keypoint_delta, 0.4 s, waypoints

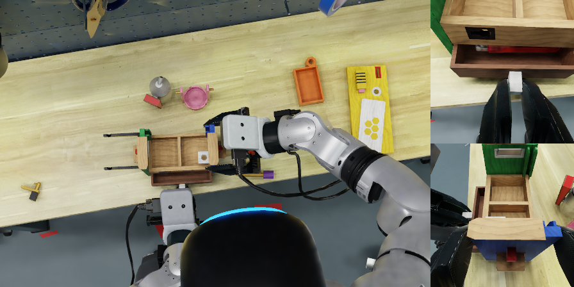R -7 936 153, -86 51 -4, -5 0 100, 66. L -56 1005 85, -4 63 78, 100 -3 8, 10. Camera 1029, 0 99 17, 100 0 0

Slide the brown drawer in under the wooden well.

R513514494507516541515521460 L500512475489511490509510492
